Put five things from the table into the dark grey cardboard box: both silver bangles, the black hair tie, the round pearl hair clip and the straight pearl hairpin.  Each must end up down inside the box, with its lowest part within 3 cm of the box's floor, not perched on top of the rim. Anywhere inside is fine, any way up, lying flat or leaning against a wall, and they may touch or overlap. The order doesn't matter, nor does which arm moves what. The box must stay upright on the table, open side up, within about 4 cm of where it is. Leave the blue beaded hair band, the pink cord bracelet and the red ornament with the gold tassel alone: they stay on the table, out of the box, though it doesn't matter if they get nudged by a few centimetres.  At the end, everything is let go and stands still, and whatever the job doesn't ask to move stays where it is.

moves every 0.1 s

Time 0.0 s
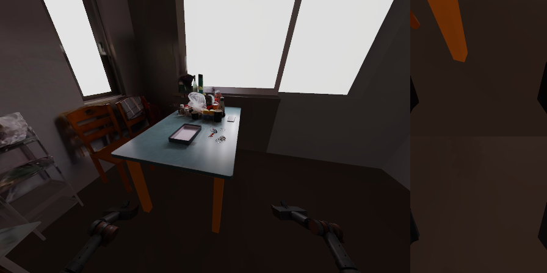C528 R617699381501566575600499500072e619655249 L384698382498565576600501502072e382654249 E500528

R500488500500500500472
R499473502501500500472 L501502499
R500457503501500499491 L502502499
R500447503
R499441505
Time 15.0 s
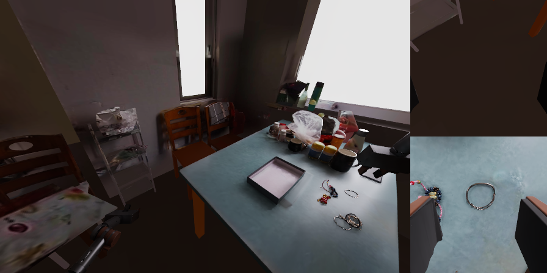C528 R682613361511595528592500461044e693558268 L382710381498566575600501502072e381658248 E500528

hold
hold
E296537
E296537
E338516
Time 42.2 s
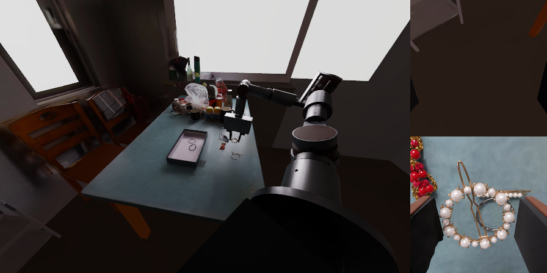C536 R544619405500600500591500458043e617554388 L313704267449566556575501567072e399652165 E459536

hold
R496500501500498500490e496501502
R484501505501493500490e485506509
R466502509501487501490e470512518
R450503510500482501490e455517523
R438504508501478501490e442520525
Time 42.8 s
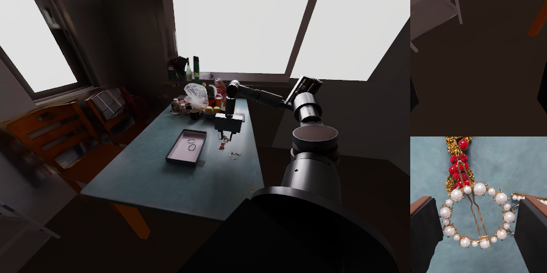C536 R529621409500600501598501478043e602560394 L313704267449566556575501567072e399652165 E459535

R428503503501475501490e432522522
R423503495500473500490e424521517
R421502487500473500490e422519510
R425501480499475500490e424517503
R433500476499477500490e431513497
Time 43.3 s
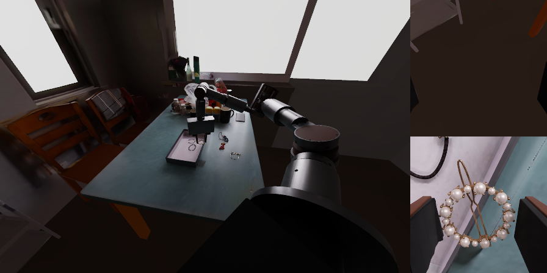C536 R491623405500600501597500526043e566570401 L313704267449566556575501567072e399652165 E459535

R444499476499480500490e441510493
R459499479499485499490e455506492
R476499486499491499490e473503494
R490499494500497500490e490501498
R498500499
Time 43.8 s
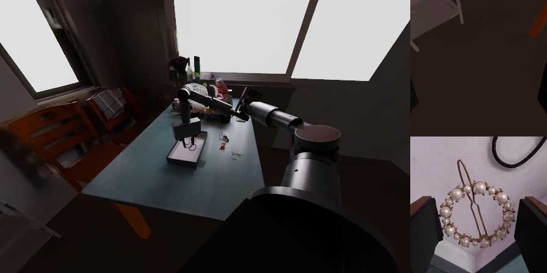C536 R476623397501600500590500544043e548572398 L313704267449566556575501567072e399652165 E459535

hold
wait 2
R499515500e503505500
R499545500e508515499
R503552499e509518499
R504526499e505509499
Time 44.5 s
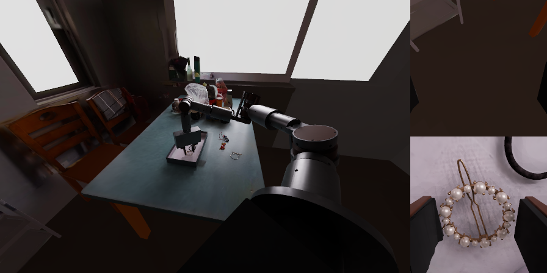C536 R476637397500600500590500544043e551577398 L313704267449566556575501567072e399652165 E459535

R501506500
hold
hold
hold
R500500500500500500514
R501500500500500500508
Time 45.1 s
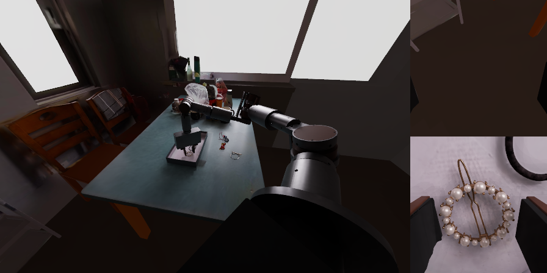C536 R476638397500600500590500544049e551578398 L313704267449566556575501567072e399652165 E459535

R500500500500500500505
hold
hold
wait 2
R500483500
R500467500
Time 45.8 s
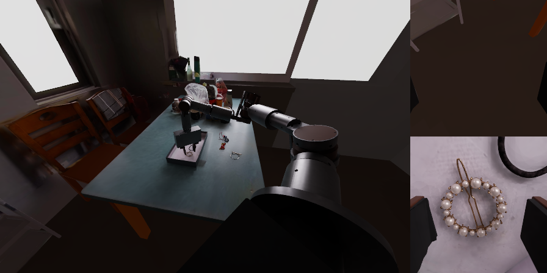C536 R476634398501600500590499544051e551576398 L313704267449566556575501567072e399652165 E459535

R508457499
R517453497
R511471500
R502491501
hold
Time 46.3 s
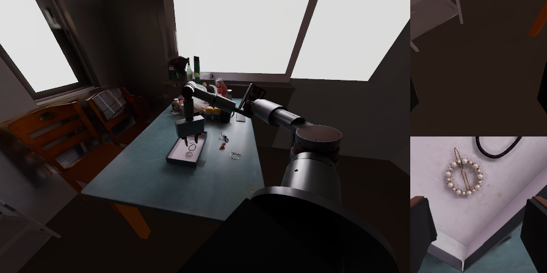C536 R480619397500600500590500543051e554569400 L313704267449566556575501567072e399652165 E459535

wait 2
R504501501500498500500e505500501
R516503505501494501500e520499503
R533505509501489502500e540497505
R549507509502485501500e557494504
R561508505502482501500e568490500
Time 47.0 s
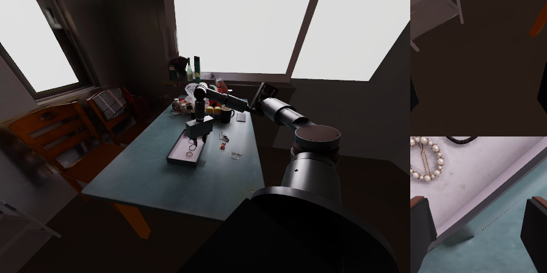C536 R495622400497600502580501561051e572567400 L313704267449566556575501567072e399652165 E459535

R570508498502480500500e576487494
R575508491501479499500e577483487
R573508482500479498500e573480481
R568507476500482497500e565479477
R558505475499484497500e553480476
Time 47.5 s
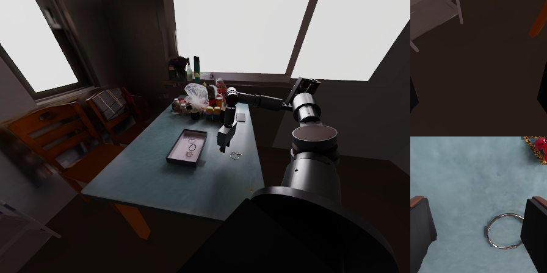C536 R528625393497600502553499585051e606559394 L313704267449566556575501567072e399652165 E459535

R544503478498488498500e540483479
R526501485499494499500e523490487
R510499495e508497495
R502500499
hold
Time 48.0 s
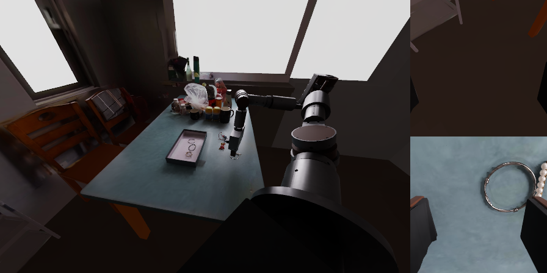C536 R541626386500600500543500590051e617555388 L313704267449566556575501567072e399652165 E459535

hold
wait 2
R500512501e499501501
R501537502e499503500
R504542500e499504500
R505520498e499502500
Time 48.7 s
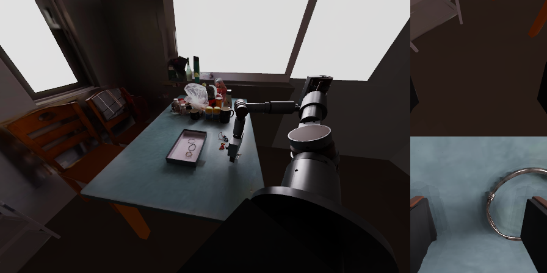C536 R541638386499600500543500590051e617556388 L313704267449566556575501567072e399652165 E459535

R502505499
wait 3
R500500501
R500501501
R500502501
R499502501
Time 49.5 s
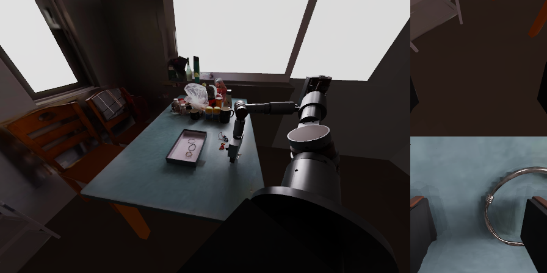C536 R541639387499600500543500590051e617556388 L313704267449566556575501567072e399652165 E459535

hold
R500501500
hold
R500501500
hold
R500501500
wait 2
R500499500
R500498500
R501498500
hold
